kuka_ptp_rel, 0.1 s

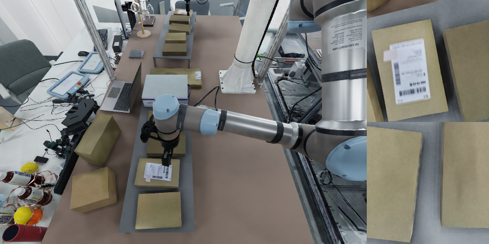R joints 78 -102 113 -95 134 16, 390 -709 212, -9 -1 -100, -5 -100 1, 88. L joints -84 -82 -108 -88 -134 1, 442 749 245, 1 3 -100, -19 -98 -4, 88. Camera 376 1055 918, 2 -58 -81, -100 -3 0

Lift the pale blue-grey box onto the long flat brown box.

R: PTP_REL {A1 -2.05, A2 1.74, A3 0.82, A4 -0.47, A5 -0.02, A6 5.59}
L: PTP_REL {A1 0.81, A2 -0.65, A3 -0.27, A4 0.26, A5 -0.46, A6 -4.50}
